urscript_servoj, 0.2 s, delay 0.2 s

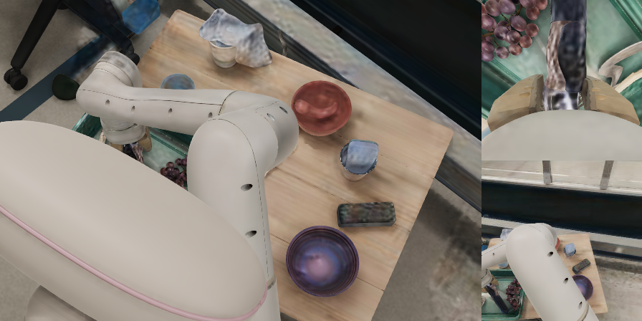R joints 34 52 54 78 -42 74 -125, 470 342 71, 0 0 -100, -62 79 0, 45. Camera 39 -147 1310, 38 19 -91, 45 -89 0
servoj([0.5883, 0.8999, 0.9509, 1.3545, -0.7285, 1.2900, -2.1893])
rq_move(168)

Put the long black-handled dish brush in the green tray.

servoj([0.5933, 0.9341, 0.9425, 1.3635, -0.7562, 1.2594, -2.1748])
rq_move(255)
